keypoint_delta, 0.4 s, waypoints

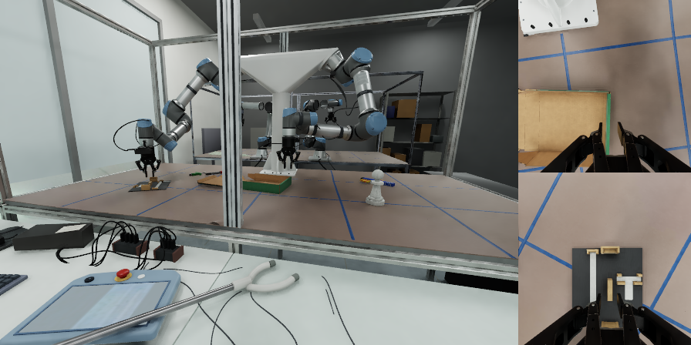R -646 274 1280, 0 100 0, -97 0 -24, 34. L 167 219 1260, 0 100 0, 92 0 -39, 34. Camera 341, 0 20 98, 100 0 0

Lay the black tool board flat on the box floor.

R498547497503500503495500501 L500500500500500500500500500
